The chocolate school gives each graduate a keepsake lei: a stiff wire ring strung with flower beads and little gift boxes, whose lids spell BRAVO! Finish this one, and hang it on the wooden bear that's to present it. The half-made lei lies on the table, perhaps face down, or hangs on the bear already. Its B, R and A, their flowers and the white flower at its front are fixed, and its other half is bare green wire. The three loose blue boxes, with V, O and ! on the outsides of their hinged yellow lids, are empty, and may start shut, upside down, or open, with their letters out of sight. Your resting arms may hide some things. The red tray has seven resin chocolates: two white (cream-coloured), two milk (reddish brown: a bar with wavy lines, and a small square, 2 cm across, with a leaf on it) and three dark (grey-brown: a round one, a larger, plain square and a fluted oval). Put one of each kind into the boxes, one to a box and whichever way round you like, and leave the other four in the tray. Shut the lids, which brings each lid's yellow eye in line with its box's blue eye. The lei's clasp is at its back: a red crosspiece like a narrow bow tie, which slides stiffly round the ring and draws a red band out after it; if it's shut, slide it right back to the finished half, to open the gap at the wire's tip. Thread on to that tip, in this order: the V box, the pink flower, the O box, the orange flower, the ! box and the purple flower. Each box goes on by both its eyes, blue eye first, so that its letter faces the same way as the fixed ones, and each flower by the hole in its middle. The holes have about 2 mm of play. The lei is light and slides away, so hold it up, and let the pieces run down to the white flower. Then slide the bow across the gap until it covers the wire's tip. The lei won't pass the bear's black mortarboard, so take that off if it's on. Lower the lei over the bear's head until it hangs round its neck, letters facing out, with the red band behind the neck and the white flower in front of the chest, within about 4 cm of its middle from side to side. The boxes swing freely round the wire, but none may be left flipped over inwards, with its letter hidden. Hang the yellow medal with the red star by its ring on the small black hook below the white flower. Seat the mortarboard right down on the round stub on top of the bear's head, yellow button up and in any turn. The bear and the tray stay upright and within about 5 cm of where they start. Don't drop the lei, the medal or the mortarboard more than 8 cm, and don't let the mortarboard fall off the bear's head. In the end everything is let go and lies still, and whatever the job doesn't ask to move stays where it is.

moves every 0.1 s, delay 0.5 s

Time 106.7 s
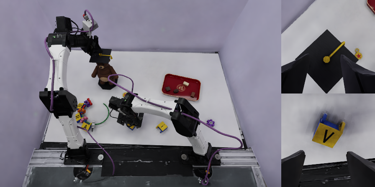C559 R488723336504598517598500478069 L449658419566550555565499424054

L499513499
L499515500
L500511502
L499509504
L499507505
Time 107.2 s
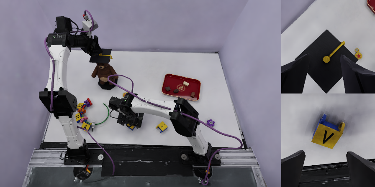C559 R488724336505598517598499478069 L449658419566550555565498424054

L499508504
L500507503
L500506504
L500506503
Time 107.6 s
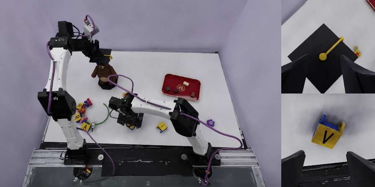C559 R488724336505598517598499478069 L449664417567551554565497424054

L499505503
L499504503
L499502502
L500502502
